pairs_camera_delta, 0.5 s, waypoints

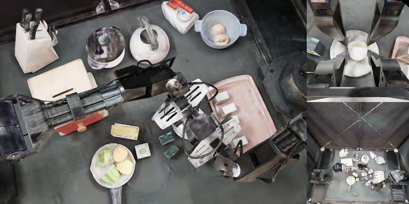R 113 61 692, -32 -35 88, 76 -65 2, 35. L 94 41 691, 32 43 84, 77 -64 3, 35. Camera 709, -2 -26 -97

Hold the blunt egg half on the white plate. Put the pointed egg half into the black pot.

R: position x=+2 y=+1 z=-2 rotation rx=-0.3 ry=-0.1 rz=+0.8 grip=-11 | L: position x=-6 y=-8 z=-3 rotation rx=-0.1 ry=-0.5 rz=-0.2 grip=-11
